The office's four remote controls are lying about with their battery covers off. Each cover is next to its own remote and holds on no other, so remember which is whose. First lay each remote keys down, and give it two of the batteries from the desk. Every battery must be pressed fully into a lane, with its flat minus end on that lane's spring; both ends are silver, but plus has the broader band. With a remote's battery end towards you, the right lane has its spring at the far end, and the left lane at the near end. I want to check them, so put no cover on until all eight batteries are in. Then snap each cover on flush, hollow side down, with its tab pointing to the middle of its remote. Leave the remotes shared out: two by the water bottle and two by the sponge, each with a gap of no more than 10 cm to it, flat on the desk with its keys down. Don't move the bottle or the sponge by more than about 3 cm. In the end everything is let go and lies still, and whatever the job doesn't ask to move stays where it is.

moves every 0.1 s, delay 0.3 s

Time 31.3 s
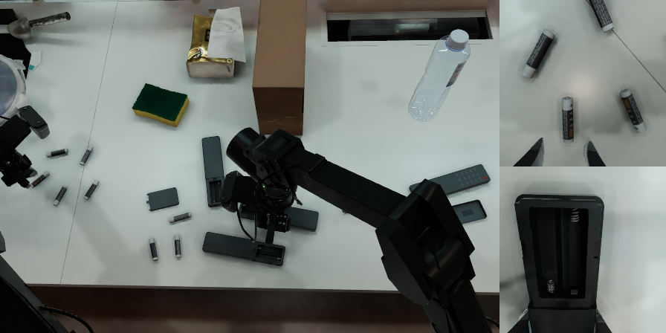C564 R501713325502600502522497598038 L381701353519596518570500428024

L501502496
R501501499 L501502497
R501501498 L500502498
hold
hold
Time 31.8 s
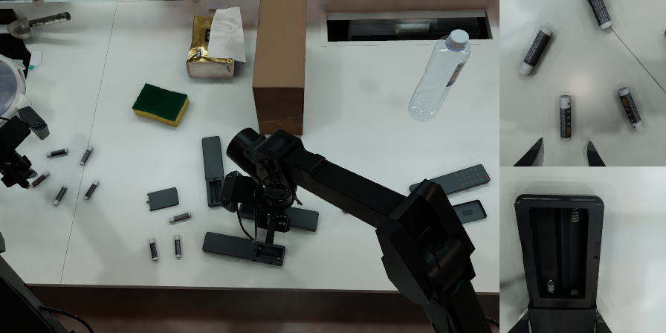C564 R501713325502600502522497598038 L381701352520597517570498429024

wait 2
R501500499499500499517 L495503499
R501500499499500499517 L490506497
R504480500499499500513 L491511498
R507460504 L495514501
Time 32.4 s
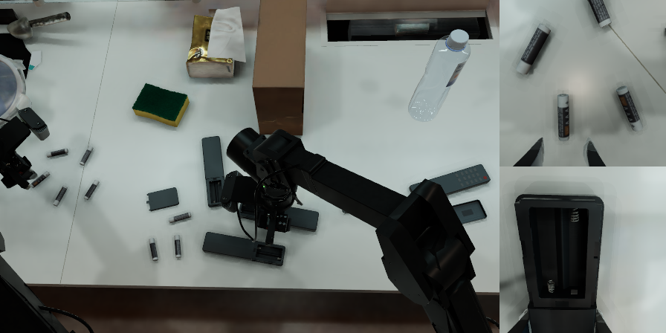C564 R501713325503600502522498598041 L381702352520597516571497429024

R532456510502494500500 L500520502
R554461515503490501500 L500524502
R570476518502488501500 L500520503
R571485519502486501500 L500515503
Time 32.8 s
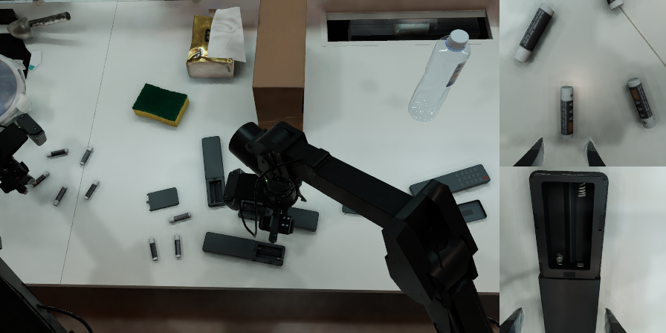C564 R505704324503600499520500598053 L378707351520597516571497430024

R569487519503485501500 L500508503502500501476
R568487520504484501500 L501504503501500501476
R569487520503484501500 L501501502501501500489
R570488520503484501500 L501501501501501501492
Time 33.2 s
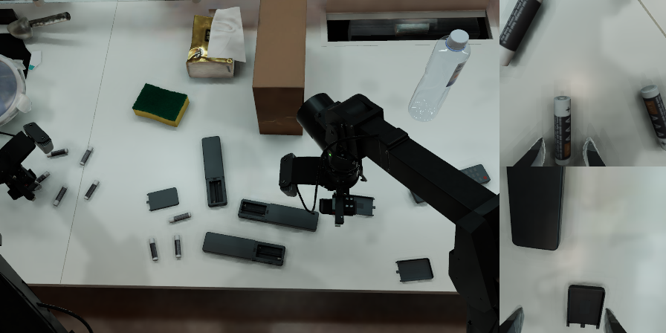C564 R534698329503600497508502600053 L378713351520597516571497430012

R571488519503484500500 L506480501501504501492
R571488517502484500500 L511459501501507502492
R570489517502484500500 L539457500502526506492
R569490517502484500500 L563467499504542509492
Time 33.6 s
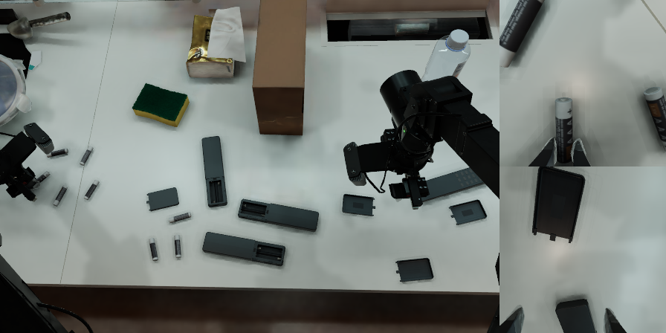C564 R562696335501600499493501600053 L378713351520597516571498429009

R547505512502487499500 L580485496502553510492
R527517508501491499500 L579492496502555510492
R508513506502494500500 L575494497503555510492
R504504506502497500500 L575494499504555510492
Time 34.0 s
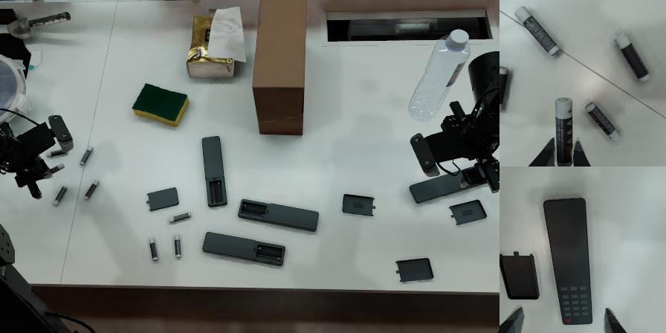C564 R587694339500600499478501598053 L400700350517598511533504406009

R501496505 L576494498503555509492
R500496504 L576494498501555508492
R500496504 L576494497500555507492
R500496504 L576495496499555507492
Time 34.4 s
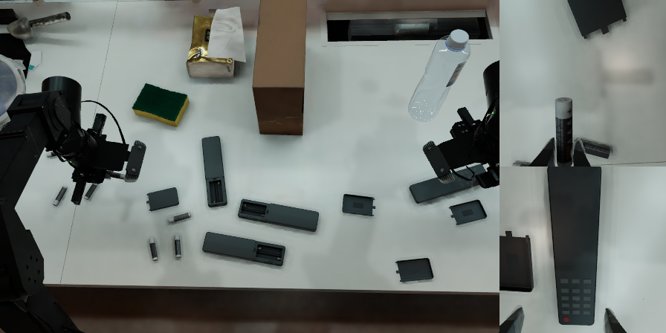C564 R589699339500600499474501597053 L429699347511599504464508407009

R500496503 L574498495498555506492
R500498502 L572500495497554506492
R500498502 L549513496497538504492
L525526497498522503492
